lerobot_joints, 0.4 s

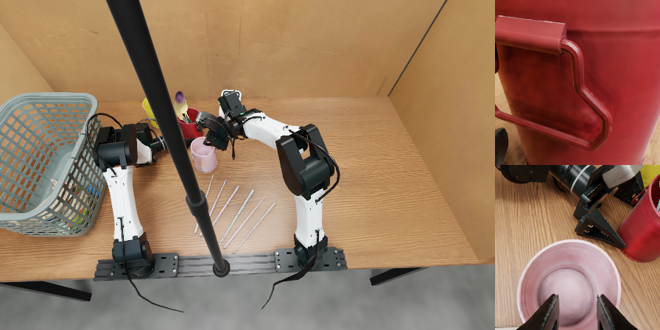R joints 30 110 82 -23 -28 -38, 391 63 149, 24 68 -69, 96 -25 9, 24. L joints 7 144 72 51 60 17, 528 171 26, 57 -80 -17, -81 -59 4, 94. Camera -181 -49 852, 55 -3 -84, -4 -100 1
{"right_j1.pos": 30.2, "right_j2.pos": 110.1, "right_j3.pos": 82.1, "right_j4.pos": -23.3, "right_j5.pos": -27.7, "right_j6.pos": -38.0, "right_grip.pos": 26, "left_j1.pos": 7.1, "left_j2.pos": 143.7, "left_j3.pos": 72.0, "left_j4.pos": 51.0, "left_j5.pos": 60.2, "left_j6.pos": 17.5, "left_grip.pos": 100}

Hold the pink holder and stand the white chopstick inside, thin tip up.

{"right_j1.pos": 30.1, "right_j2.pos": 100.5, "right_j3.pos": 77.0, "right_j4.pos": -35.0, "right_j5.pos": -28.5, "right_j6.pos": -54.3, "right_grip.pos": 32, "left_j1.pos": 12.6, "left_j2.pos": 134.6, "left_j3.pos": 63.4, "left_j4.pos": 46.3, "left_j5.pos": 68.4, "left_j6.pos": 24.2, "left_grip.pos": 100}
